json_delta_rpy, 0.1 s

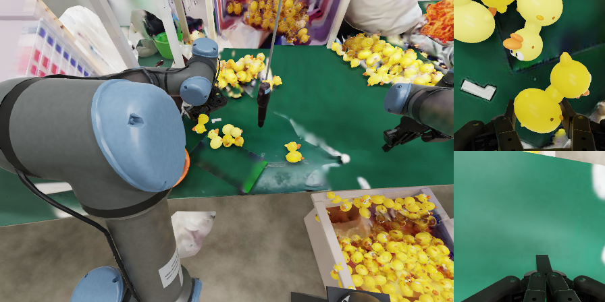R 529 -460 52, -16 17 -97, -24 95 21, 0. L 599 217 68, -6 18 -98, -72 68 17, 48. Camera 67 10 760, 49 11 -86, 12 -99 -6

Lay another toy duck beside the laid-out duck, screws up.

{"left": {"position": {"x": -2.0, "y": -7.2, "z": 1.9}, "rotation": {"roll": -0.6, "pitch": 0.0, "yaw": -2.9}, "grip": 0.08}}
